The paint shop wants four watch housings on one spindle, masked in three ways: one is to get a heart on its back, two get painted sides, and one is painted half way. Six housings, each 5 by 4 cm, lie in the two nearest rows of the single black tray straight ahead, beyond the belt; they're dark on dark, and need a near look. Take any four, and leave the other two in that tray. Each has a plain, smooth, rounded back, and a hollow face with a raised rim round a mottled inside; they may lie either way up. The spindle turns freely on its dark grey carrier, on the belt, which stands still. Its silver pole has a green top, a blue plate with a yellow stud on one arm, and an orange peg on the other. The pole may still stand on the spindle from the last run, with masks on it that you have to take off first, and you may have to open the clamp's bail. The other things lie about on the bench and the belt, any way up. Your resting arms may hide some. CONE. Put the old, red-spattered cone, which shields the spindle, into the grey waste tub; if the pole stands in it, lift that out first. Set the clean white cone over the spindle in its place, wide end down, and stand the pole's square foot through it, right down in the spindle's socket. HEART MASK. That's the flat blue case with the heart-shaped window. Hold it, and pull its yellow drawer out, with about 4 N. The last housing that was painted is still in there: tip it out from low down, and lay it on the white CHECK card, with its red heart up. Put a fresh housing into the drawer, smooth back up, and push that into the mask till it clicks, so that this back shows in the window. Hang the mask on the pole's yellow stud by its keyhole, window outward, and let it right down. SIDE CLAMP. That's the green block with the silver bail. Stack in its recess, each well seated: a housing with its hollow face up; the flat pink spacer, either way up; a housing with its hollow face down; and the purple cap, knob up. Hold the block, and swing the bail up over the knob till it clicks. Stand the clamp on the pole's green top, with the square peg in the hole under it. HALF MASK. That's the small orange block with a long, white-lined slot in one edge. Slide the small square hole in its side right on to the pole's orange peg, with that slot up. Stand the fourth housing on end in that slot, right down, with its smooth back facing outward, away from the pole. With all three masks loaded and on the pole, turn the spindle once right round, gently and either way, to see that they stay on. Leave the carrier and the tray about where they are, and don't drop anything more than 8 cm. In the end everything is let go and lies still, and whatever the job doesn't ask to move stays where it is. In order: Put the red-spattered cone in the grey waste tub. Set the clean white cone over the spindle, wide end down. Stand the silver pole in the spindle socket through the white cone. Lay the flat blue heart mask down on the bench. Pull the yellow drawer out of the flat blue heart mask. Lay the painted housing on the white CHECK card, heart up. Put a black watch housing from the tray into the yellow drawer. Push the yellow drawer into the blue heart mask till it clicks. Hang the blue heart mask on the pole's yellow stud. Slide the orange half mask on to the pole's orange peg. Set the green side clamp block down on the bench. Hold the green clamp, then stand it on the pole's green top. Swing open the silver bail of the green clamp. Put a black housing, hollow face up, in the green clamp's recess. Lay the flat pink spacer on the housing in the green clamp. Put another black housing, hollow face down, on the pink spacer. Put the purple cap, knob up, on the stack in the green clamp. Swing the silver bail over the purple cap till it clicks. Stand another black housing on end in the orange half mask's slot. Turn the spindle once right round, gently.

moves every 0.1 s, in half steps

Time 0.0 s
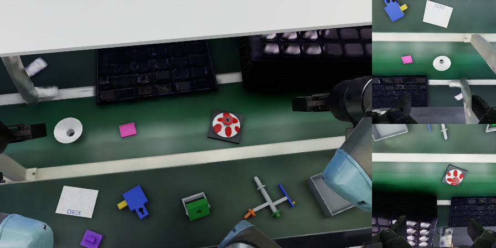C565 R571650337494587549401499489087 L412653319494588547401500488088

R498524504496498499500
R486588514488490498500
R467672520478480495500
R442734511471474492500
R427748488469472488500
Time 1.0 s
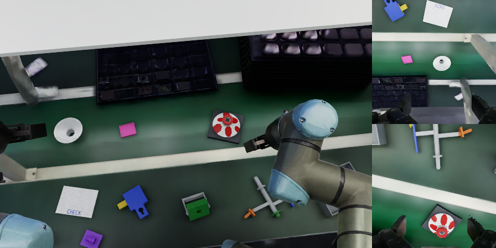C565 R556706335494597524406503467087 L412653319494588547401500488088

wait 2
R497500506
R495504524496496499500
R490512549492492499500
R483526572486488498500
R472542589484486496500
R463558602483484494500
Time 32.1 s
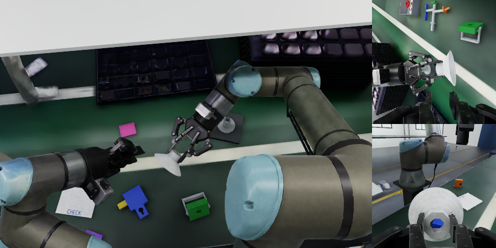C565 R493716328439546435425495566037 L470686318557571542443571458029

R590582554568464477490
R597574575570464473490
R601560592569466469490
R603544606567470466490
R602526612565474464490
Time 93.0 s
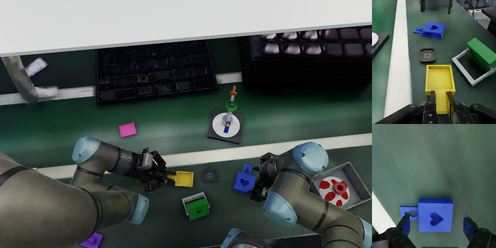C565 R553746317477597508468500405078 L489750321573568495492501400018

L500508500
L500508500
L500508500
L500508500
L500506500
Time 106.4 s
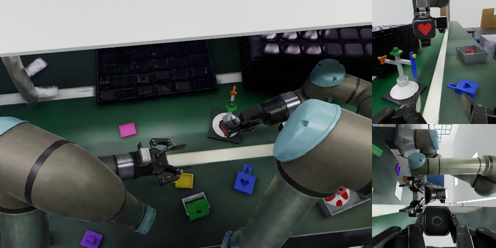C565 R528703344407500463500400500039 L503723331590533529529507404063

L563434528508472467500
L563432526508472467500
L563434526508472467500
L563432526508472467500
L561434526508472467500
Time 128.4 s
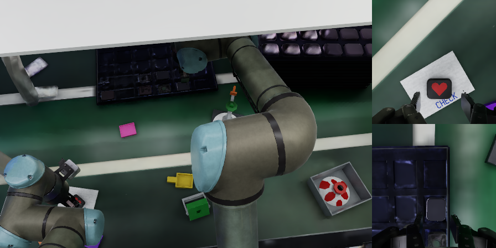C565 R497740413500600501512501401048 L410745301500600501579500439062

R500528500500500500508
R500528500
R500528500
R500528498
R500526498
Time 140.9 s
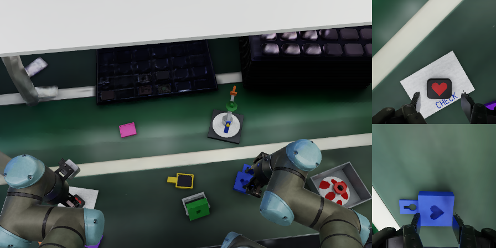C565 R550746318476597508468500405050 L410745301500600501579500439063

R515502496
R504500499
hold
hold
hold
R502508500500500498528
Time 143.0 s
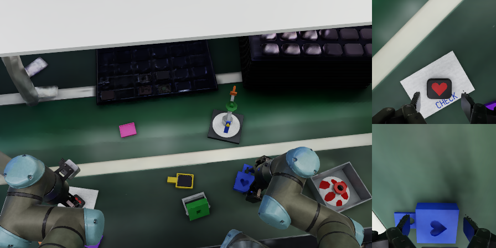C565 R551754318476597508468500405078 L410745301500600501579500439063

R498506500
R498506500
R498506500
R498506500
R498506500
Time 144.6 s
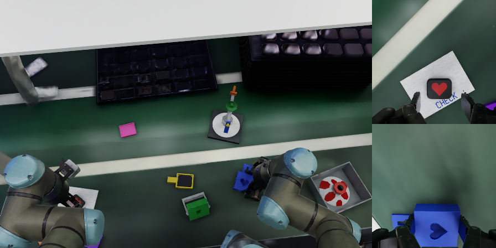C565 R550756318476597508468500405062 L410745301500600501579500439063

R499496496500500500492
R500500498500500500492
R501496496500500500491
hold
hold
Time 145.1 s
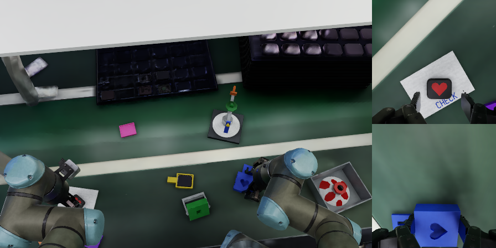C565 R550756318476597508468500405062 L410745301500600501579500439063

hold
L511504506500504498500
L538510521502514488500
L579518543503528476500
L617522560507542463500
L650522570512552453500
L670520571517560448500
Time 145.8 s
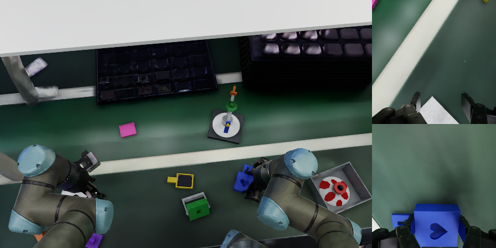C565 R550756318476597508468500405062 L433749312526597503557487419063

L681516564521566444500
L679510550526566443500
L669502534528564443500
L651496520527556447500
L624492508526548455500
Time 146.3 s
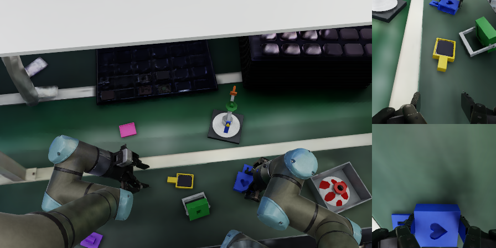C565 R550756318476597508468500405062 L471750321565576498506492400063

L591492500521536464500
L555494497515524478500
L524498499505510491500
L506500501
hold
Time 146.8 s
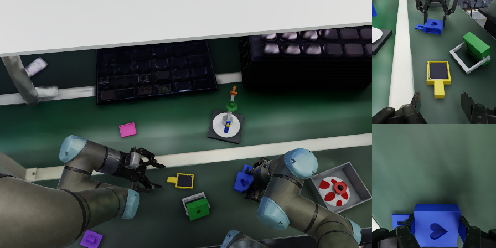C565 R550756318476597508468500405062 L480749321574567494492500400063

hold
hold
L508504499500500500478
L516506498500500500478
L518508498500500500478
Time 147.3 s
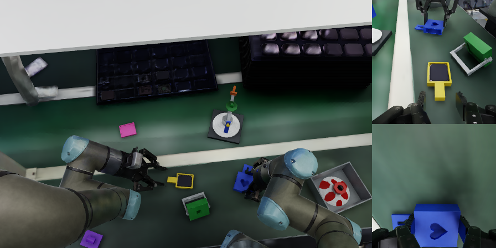C565 R550756318476597508468500405062 L482750321574567495492500400044

L516508498500500500493
L512510498
L512510498
L510508497
L510508497
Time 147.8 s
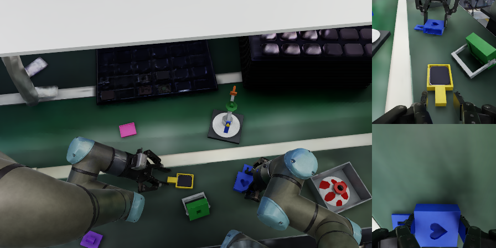C565 R550756318476597508468500405062 L485751321574567495492501400041

L508508497
L506510499
L506508499
L506506499
L506504499
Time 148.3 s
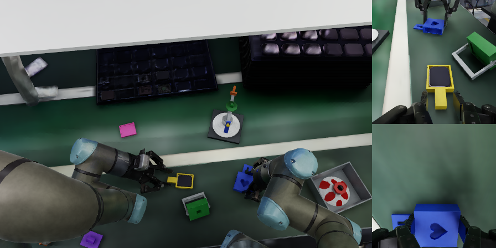C565 R550756318476597508468500405062 L487753321574567495492500400041

L504506499
L504506499
L504506499
L504504499
L504506499
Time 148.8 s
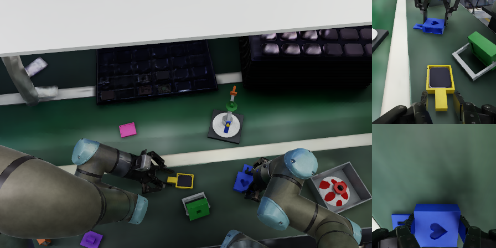C565 R550756318476597508468500405062 L488754321574567495492500400041

L504506499
L504506499
L502504498
L502504498
L504504499
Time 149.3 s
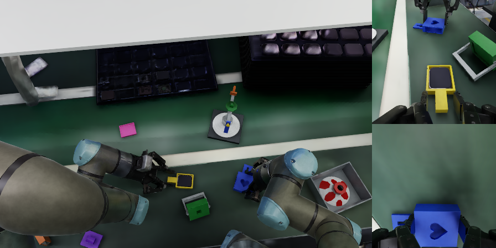C565 R550756318476597508468500405062 L489755321574567495492501400041

L504504499
L502504498
hold
hold
hold
hold
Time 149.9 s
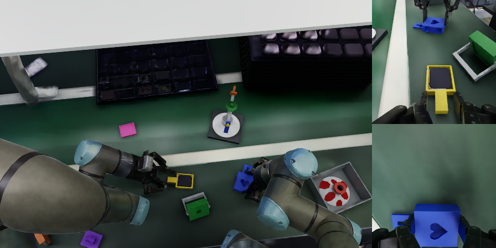C565 R550756318476597508468500405062 L489755321574567495492500400041

L500500500500500500469
L500500500500500500469
L500500500500500500470
L500500500500500500485
L500500500500500500493
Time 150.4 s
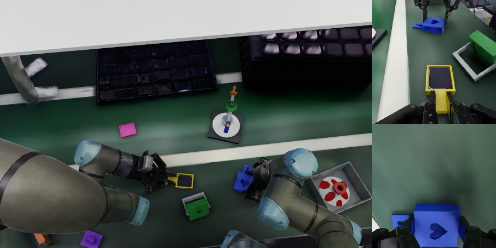C565 R550756318476597508468500405062 L489755321574567495492500400018

L500500500500500500493
L500474500500500500493
L500450500
L500454500
L500480500
hold
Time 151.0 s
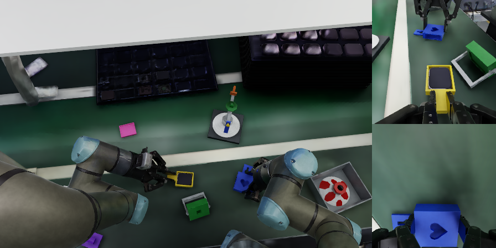C565 R550756318476597508468500405062 L489749321574567495492500400018

hold
L541506513500510500490
L631520533500530500490
L719534539500546500490
L711534521500544500490
L617520503500524500490
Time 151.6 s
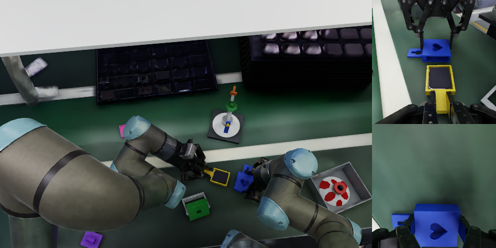C565 R550756318476597508468500405062 L521754326570567477469500405018

L531506498500506500490
hold
hold
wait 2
L506500497
L515498494498498498490
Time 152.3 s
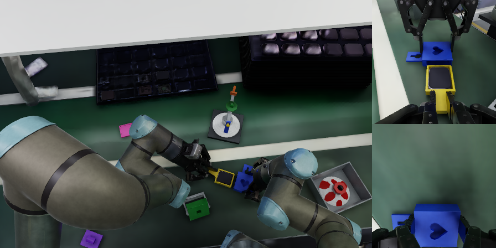C565 R550756318476597508468500405062 L524754325570567477468501405018

L519498492
L513500494
L509502495
L511502495
L517502494
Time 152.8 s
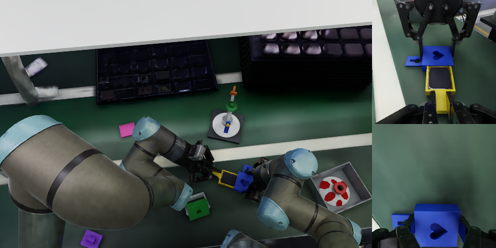C565 R550756318476597508468500405062 L527754324571567477469500405018

L521502493
L517502494
L517500494
L517500494
L521500495
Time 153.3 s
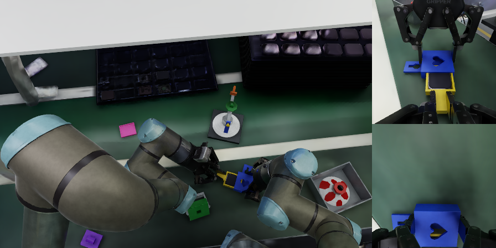C565 R550756318476597508468500405062 L531754323571567477469500405018

L519502494
L517502494
L515502496
L513500496
L512500498
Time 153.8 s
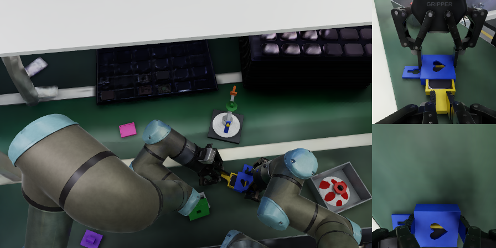C565 R550756318476597508468500405062 L534754322571567477469500405018

L510500497
L508502497
L508502497
L508502497
L508500497
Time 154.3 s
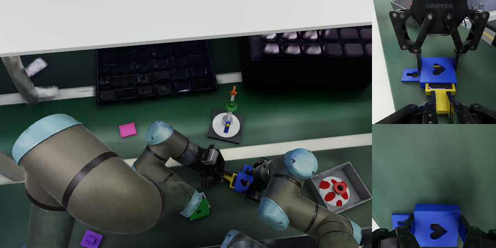C565 R550756318476597508468500405062 L536754321571567477469500405018

L506500497
L506500499
L506500499
L506502499
L506502499
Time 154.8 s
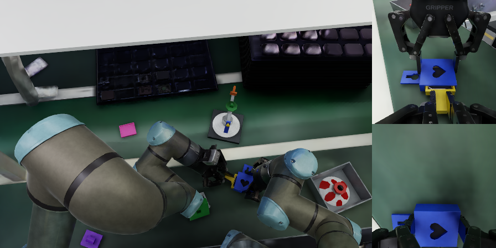C565 R550756318476597508468500405062 L537754321571567477469500405018

L506502499
L508500497
L508500497
L506500497
L506502499
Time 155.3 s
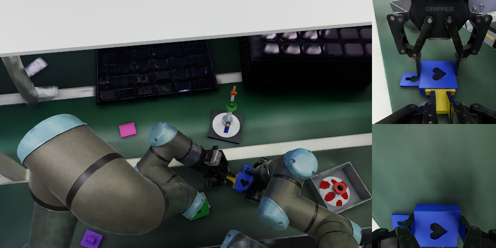C565 R550756318476597508468500405062 L538754320571567477469500405018

L504502499
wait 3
L502500500
L504500499
L506500499
L506500499
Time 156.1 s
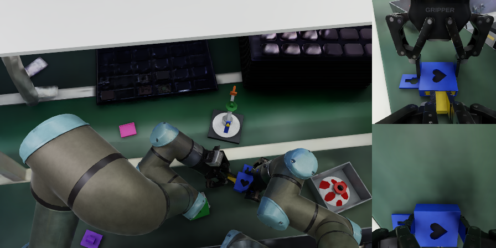C565 R550756318476597508468500405062 L539754320571567477469500405018

L506500499
L506500499
L506500499
L500500500
hold
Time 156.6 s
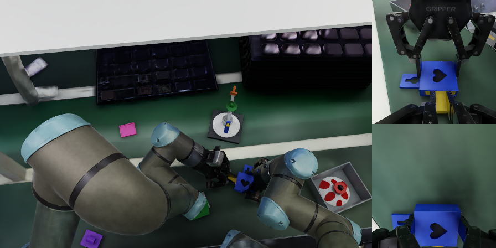C565 R550756318477597508468500405062 L539754320571567477469500405018

hold
hold
hold
L500500498500500500523
L500500498500500500523
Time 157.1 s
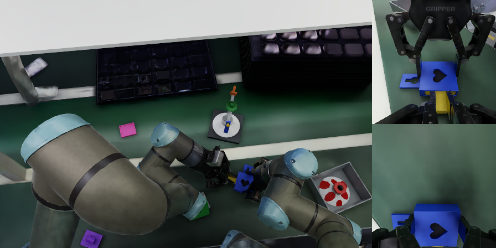C565 R550756318476597508468500405062 L539754320571567477469500405022

L500500500500500500523
L500498500500500500513
L468470510
L437440520
L445444519
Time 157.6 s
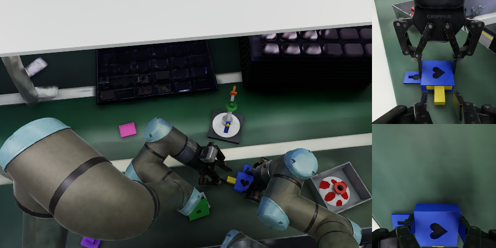C565 R550756318476597508468500405062 L533748322571567477469500405040

L477474509
hold
hold
hold
R500498500500500500516
R500498500500500500516
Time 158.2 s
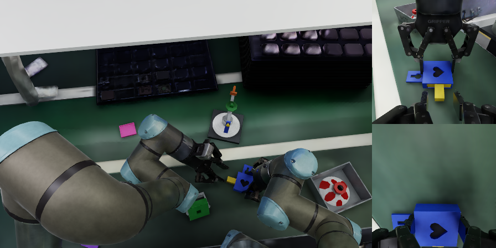C565 R550756318476597508468500405066 L531747323571567477469500405040

R500498500500500500516
R500500502500500500508
R508470499
R515442496
R521418495
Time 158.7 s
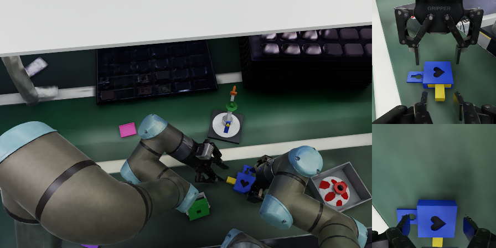C565 R552749317476597508468500405078 L531747323571567477469500405040

R521420493
R515450496
R508480499
hold
hold
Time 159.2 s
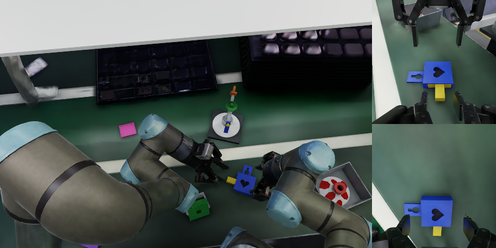C565 R554741317476597508468500405078 L531747323571567477469500405040

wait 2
L496500503
L478498511506500503500
L454494524512498504500
L427492535519498507500
L400490543523498509500
L375488546526500514500
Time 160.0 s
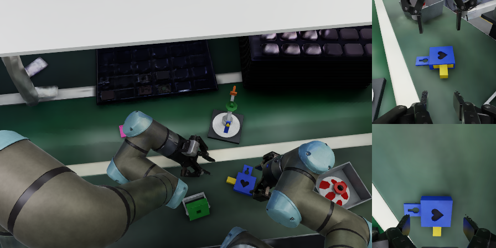C565 R554741317476597508468500405078 L517745330568572486469510405040

L351486545530502518500
L332486537531504522500
L313486524533506524500
L299486508531506528500
L289488491528508530500
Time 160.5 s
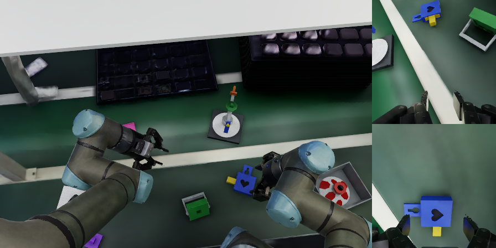C565 R554741317476597508468500405078 L476741336553585503462527411040

L284488470524510533500
L285492450522514535500
L289492428517516537500
L300496409511518538500
L312496393506520535500
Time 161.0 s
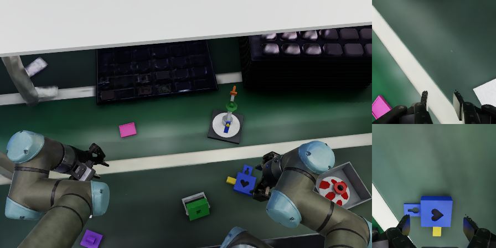C565 R554741317476597508468500405078 L429739322529595511445526421040

L330498381502520534500
L347500373498520530500
L369502372494518528500
L389502377493518523500
L410502383491516521500
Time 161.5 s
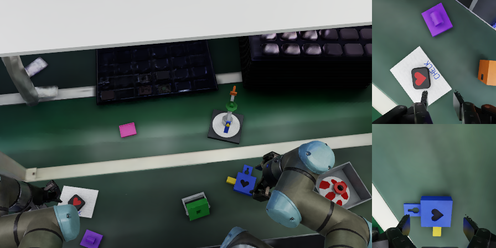C565 R554741317476597508468500405078 L397739294508599506429510430040

L429504396492514517500
L447504414490512513500
L462504435493510509500
L477502459495506505500
L490502481
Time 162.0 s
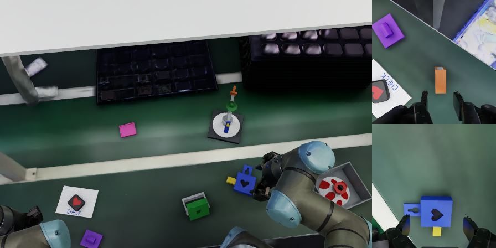C565 R554741317476597508468500405078 L387739278500600501423501436040

L499502496
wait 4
R500498500500498500500
R500498502496490501500
R500496502494478503500
R501496506489464505500
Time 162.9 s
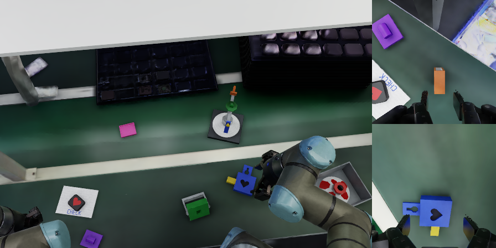C565 R554741317474597503476497403078 L387739278500600501423500436040

R501494508487452506500
R500496512483442510500
R500498514482436514500
R500502516482430518500
R500504518481426522500
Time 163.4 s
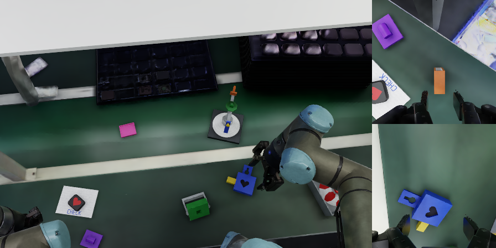C565 R554741319470592477525484404078 L387740278500600501423500436040

R499508520481424526500
R499512522480426530500
R497514522480428532500
R495516522481432534500
R495520522481438536500
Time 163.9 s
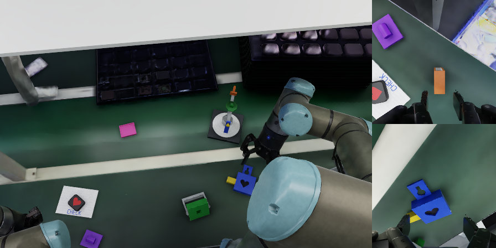C565 R553744324471579446576484437078 L387740278500600501423500436040

R495522520483444536500
R496520518484452532500
R494516513486460526500
R494514511489472521500
R495508505494482513500
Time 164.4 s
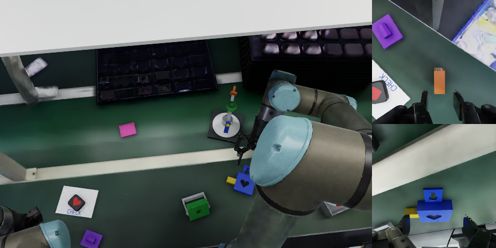C565 R552748327475566429594498466078 L387740278500600501423500436040

R498504504497492506500
hold
hold
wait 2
R498506498
R499514494
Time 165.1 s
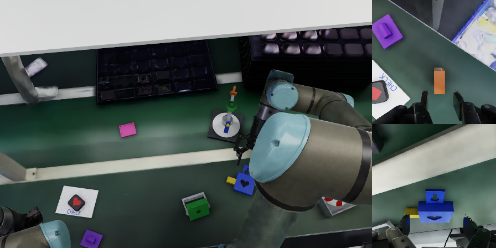C565 R552749327476565428595499468078 L387740278500600501423500436040

R497518492
R497512494
R497510494
R497512494
R497514492
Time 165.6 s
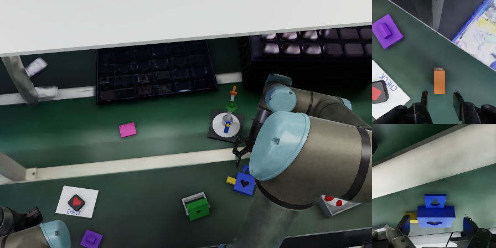C565 R552752326476565428595499468078 L387740278500600501423500436040

R497512492
R495508491
R495508491
R497508494
R497506494
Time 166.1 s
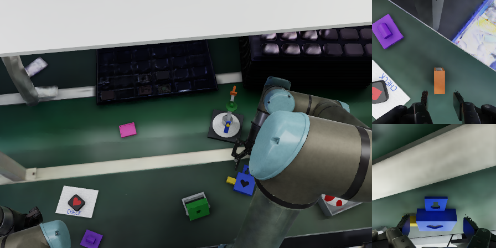C565 R551753324476565428595499468078 L387740278500600501423500436040

R497506494
R497506494
R497504494
R497504494
R497504494
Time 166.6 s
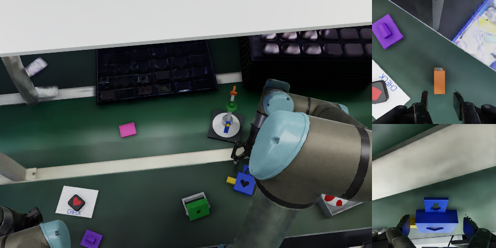C565 R551755323476565427595499468078 L387740278500600501423500436040

R499504496
R499504496
R499504496
R499504496
R499504496
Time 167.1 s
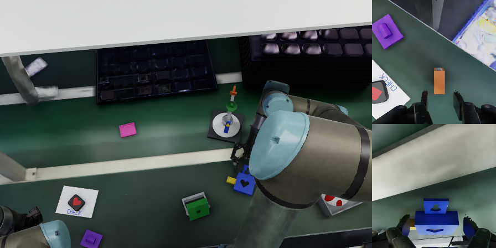C565 R551755322476565427595499468078 L387740278500600501423500436040

R499504496
R497504496
R499502496
hold
hold
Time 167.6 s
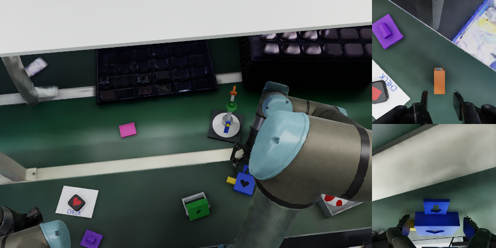C565 R550756322476565427595499468078 L387740278500600501423500436040

hold
hold
R500500500500500502476
R500500500500500502476
R500500500500500502476
R500500502500500500491
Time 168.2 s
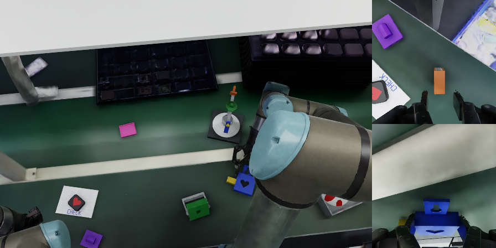C565 R550756322476564427595500468063 L387740278500600501423500436040

R500500502500500500491
R500500500500500500491
R498470500
R498440500
R500416502
R500418500
R500448500
